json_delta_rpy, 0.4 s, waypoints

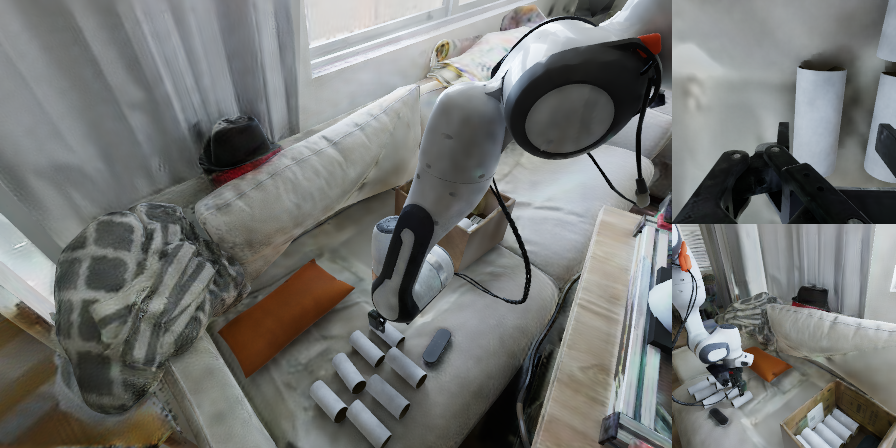R 470 130 255, -8 5 -100, 16 99 4, 65. Camera 275 543 1071, 47 -54 -70, -79 -61 -6

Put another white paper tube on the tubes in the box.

{"arm": {"position": {"x": 8.2, "y": -3.3, "z": -16.9}, "rotation": {"roll": -0.6, "pitch": -2.2, "yaw": -1.1}}}
